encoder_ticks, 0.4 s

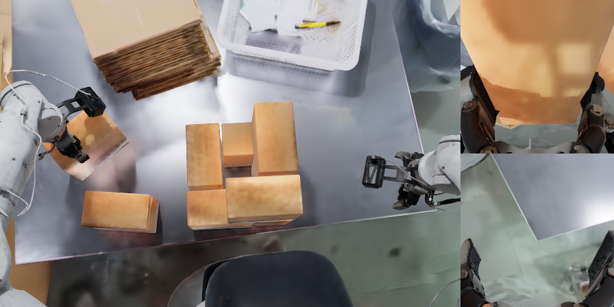R joints -93 30 79 -116 -12 -39 43, 312 -398 191, 4 9 -100, 94 -35 0, 120. L joints -25 -48 40 -65 -9 -41 -64, 505 376 200, -1 0 -100, -83 -56 1, 89. Camera 189 28 1261, 22 -3 -97, -13 -99 0
992,2388,2950,733,1911,1609,2539,120,1763,1507,2501,1311,1951,1584,1317,89

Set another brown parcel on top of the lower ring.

992,2388,2950,733,1911,1609,2539,120,1749,1510,2497,1309,1946,1582,1310,66
